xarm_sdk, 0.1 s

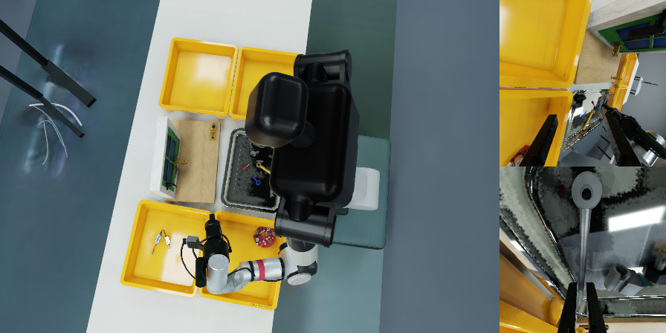R 158 -138 29, 25 -13 -96, 25 97 -6, 8. L 269 247 144, 23 -67 -71, 24 -67 70, 63. Camera 127 276 1457, 3 -20 -98, -99 -14 0
right.set_servo_cartesian([157.8, -138.0, 29.0, -176.3, 16.0, 166.4])
right.set_gripper_position(103)
left.set_servo_cartesian([269.4, 247.0, 144.5, 135.2, 0.1, 19.3])
left.set_gripper_position(842)

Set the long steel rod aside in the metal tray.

right.set_servo_cartesian([157.7, -137.9, 26.1, -176.4, 15.9, 166.6])
right.set_gripper_position(0)
left.set_servo_cartesian([269.3, 247.0, 144.4, 135.2, 0.1, 19.3])
left.set_gripper_position(841)
